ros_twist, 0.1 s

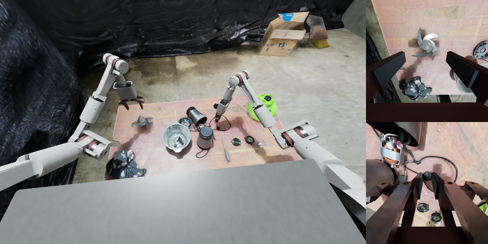R 538 -281 92, -2 0 -100, 71 -70 -1, 18. L 606 241 190, 0 1 -100, -1 -100 -1, 77. Base. Head -6 59. Camera 116 -7 804, 51 -5 -86, -10 -100 0

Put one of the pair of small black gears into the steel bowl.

right_twist: {linear: {x: -0.051, y: 0.106, z: 0.220}, angular: {x: 0.00, y: 0.00, z: 0.00}}
right_gripper: {position: 0.000}
left_twist: {linear: {x: 0.000, y: 0.000, z: 0.000}, angular: {x: 0.00, y: 0.00, z: 0.00}}
left_gripper: {position: 0.078}
cmd_vel: {linear: {x: 0.000, y: 0.000}, angular: {z: 0.00}}
head: {pan: 0.00, tilt: 0.00}
